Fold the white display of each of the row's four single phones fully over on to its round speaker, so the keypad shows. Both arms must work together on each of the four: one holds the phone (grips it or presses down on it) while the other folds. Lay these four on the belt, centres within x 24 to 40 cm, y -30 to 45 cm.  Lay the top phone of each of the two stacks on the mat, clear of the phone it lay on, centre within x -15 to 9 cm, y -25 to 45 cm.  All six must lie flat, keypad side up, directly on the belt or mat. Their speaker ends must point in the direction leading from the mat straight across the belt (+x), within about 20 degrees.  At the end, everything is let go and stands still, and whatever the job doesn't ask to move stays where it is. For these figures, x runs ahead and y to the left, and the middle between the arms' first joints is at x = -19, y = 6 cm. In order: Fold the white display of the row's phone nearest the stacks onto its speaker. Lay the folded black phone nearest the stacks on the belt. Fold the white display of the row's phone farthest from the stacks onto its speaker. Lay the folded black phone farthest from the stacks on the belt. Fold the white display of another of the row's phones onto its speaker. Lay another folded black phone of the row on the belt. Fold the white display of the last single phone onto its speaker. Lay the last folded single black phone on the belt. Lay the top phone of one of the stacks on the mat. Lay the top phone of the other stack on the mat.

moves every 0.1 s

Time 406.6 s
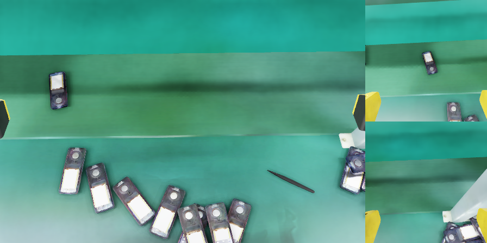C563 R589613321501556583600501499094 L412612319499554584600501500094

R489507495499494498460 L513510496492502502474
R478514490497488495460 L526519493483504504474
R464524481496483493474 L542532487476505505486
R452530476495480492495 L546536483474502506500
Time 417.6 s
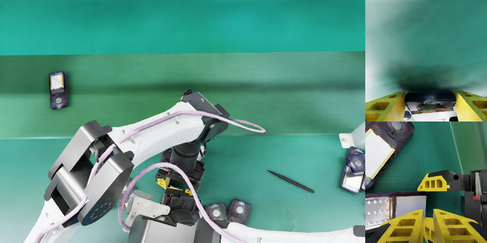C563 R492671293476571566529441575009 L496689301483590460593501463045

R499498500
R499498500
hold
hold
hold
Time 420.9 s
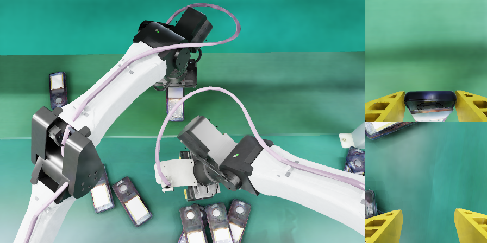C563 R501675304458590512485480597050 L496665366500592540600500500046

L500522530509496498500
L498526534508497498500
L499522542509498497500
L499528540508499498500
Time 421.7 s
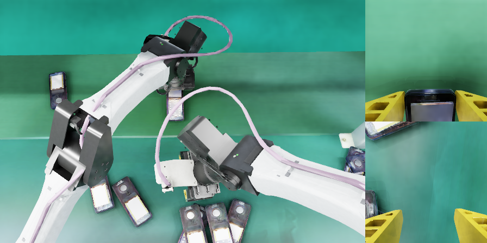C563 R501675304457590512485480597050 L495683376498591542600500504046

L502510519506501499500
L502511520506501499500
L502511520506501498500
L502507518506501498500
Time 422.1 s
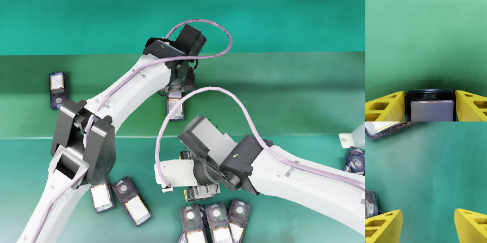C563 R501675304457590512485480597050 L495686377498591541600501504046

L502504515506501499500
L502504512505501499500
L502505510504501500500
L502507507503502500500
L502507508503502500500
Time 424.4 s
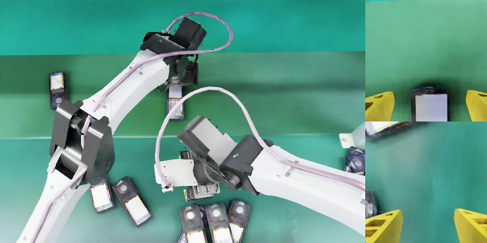C563 R501675304458590512485480597050 L494679377498590543600501502068

L458458457485501499500
L449472452482502499500
L443485447480503499500
L443493443479504499500
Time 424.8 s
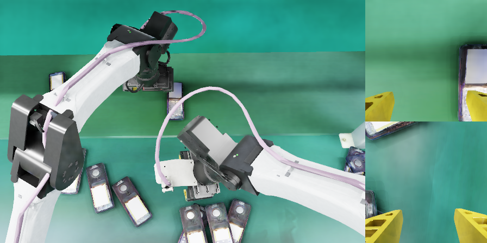C563 R501675304458590512485480597050 L476674365496596527600504503068

L447492445480504497500
L450489446482505496500
L450489445482505496500
L450489444482505497500
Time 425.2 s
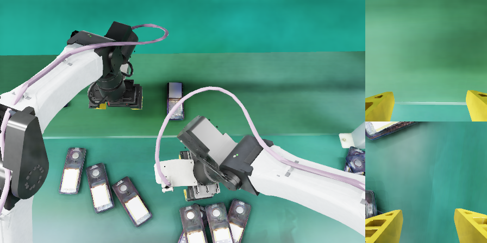C563 R501675304458590512485480597050 L457676351496600508600504501068

L449490444481505497500
L450493444481505497500
L451495443480505497500
L460496447480505497500
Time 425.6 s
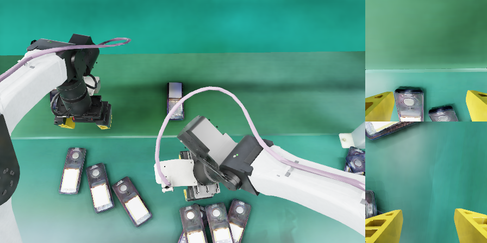C563 R501675304458590512485480597050 L439678337496599489600504499068

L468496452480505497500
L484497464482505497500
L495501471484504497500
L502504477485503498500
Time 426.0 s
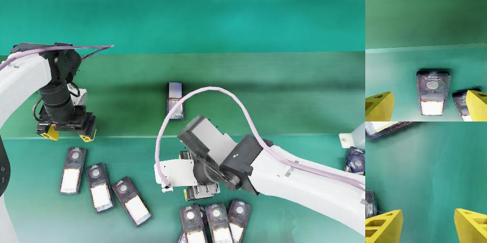C563 R501675304458590512485480597050 L432679330495597476600504495068

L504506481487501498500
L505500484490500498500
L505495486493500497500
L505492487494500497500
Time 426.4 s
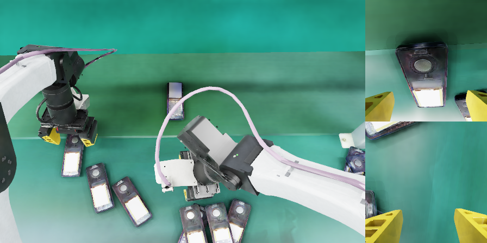C563 R501675304458590512485480597050 L432682329495596471600504494068

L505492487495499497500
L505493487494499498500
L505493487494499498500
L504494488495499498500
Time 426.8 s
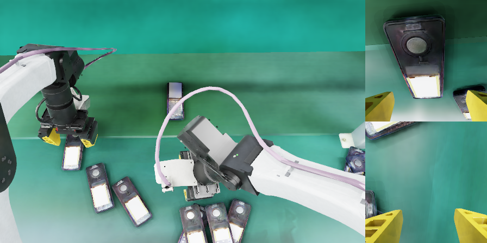C563 R501675304458590512485480597050 L432681328496595468600502494068

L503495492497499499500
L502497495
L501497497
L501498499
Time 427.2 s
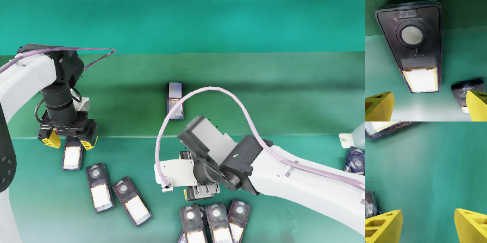C563 R501675304458590512485480597050 L433680326497594466600501494068

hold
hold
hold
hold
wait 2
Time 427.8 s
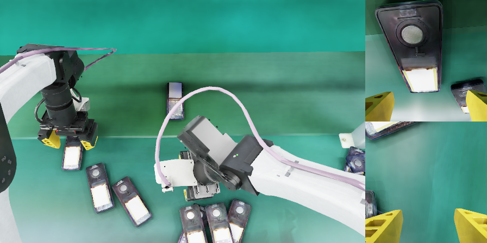C563 R501675304458590512485480597050 L433680326497594466600501495068

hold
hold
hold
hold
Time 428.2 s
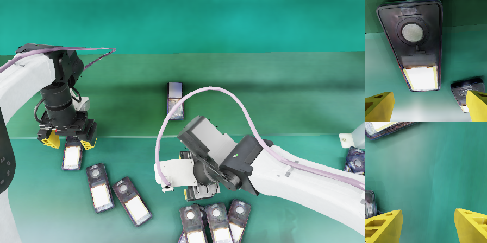C563 R501675304458590512485480597050 L433680326497594466600501495068

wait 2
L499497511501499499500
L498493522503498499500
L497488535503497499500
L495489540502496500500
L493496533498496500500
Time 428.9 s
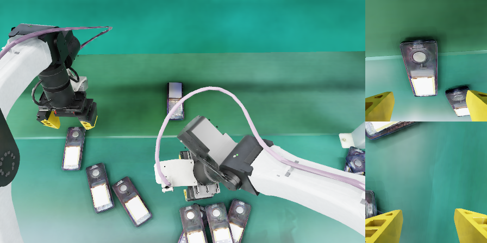C563 R501675304458590512485480597050 L433674338499597476600501497068

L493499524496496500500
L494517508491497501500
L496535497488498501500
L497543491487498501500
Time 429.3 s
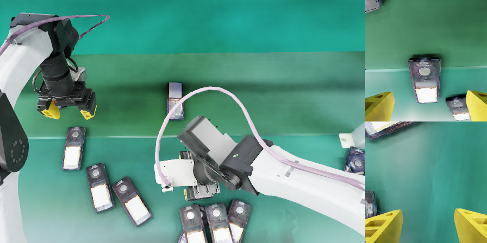C563 R501675304458590512485480597050 L432676343499596473600501499068

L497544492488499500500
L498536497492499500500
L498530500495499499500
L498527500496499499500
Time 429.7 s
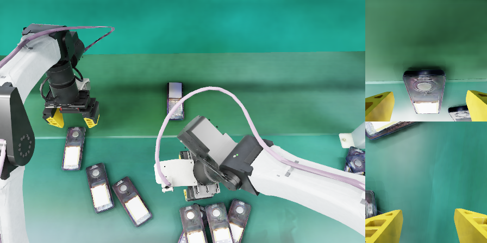C563 R501675304458590512485480597050 L432683342498594467600501500068

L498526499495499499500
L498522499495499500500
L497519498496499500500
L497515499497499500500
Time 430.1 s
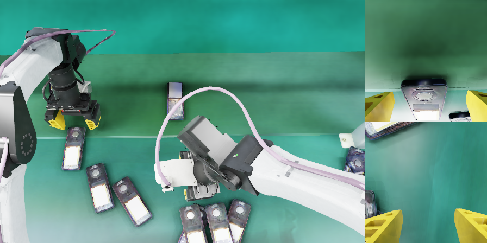C563 R501675304458590512485480597050 L432686342499594466600501500068

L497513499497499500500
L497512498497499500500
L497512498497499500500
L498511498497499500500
